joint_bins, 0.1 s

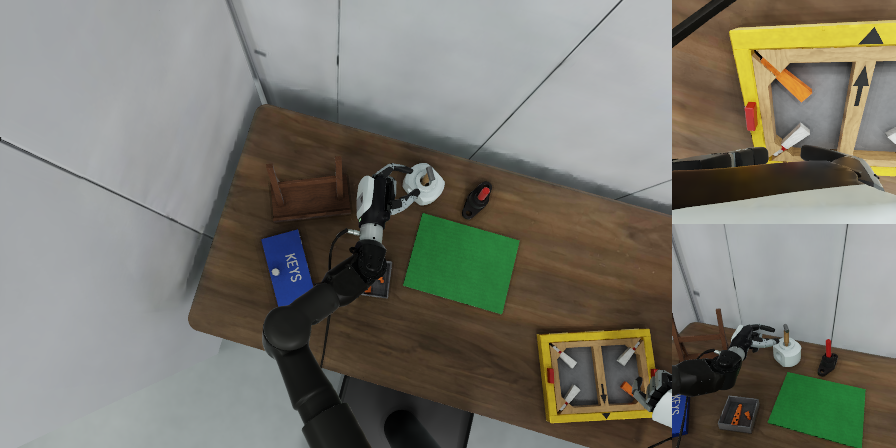R joints -45 -86 81 5 -92 -11 -63, 317 -359 88, 30 -3 -95, -27 96 -11, 29, tips -55 128 170, -51 176 167, -38 120 98, -57 127 97, -78 130 93. L joints -49 48 -74 14 -72 -3 45, 604 255 118, 56 -83 -3, 83 55 7, 35, tips 63 123 172, 58 180 164, 42 123 105, 60 125 99, 80 126 100. Camera 303 350 1218, 14 4 -99, 27 -96 0

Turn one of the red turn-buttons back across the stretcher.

127 129 129 132 128 124 128 75 128 128 128 128 128 128 128 128 128 128 128 128 128 128 128 128 128 128 128 128 128 128 108 128 128 128 128 128 128 128 128 128 128 128 128 128 128 128
